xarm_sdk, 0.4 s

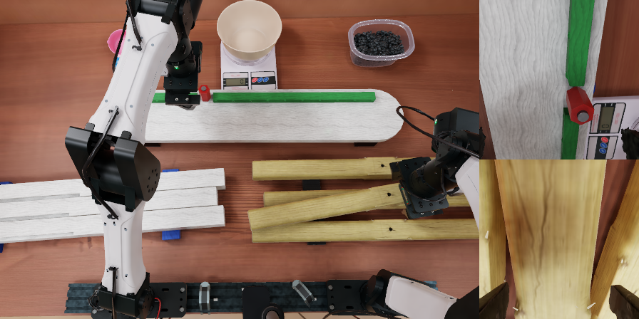R 209 -317 92, -2 1 -100, -99 -16 2, 70. L 442 138 159, 5 -1 -100, 100 -2 5, 92. Camera 62 22 783, 32 1 -95, -1 -100 -2
right.set_servo_cartesian([208.6, -316.5, 91.9, 178.7, 0.7, -81.0])
right.set_gripper_position(646)
left.set_servo_cartesian([442.3, 138.5, 159.3, 177.2, 0.6, 88.9])
left.set_gripper_position(850)

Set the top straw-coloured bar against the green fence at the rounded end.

right.set_servo_cartesian([209.1, -316.7, 91.9, 178.7, 0.7, -81.0])
right.set_gripper_position(230)
left.set_servo_cartesian([442.6, 138.4, 159.4, 177.2, 0.6, 88.9])
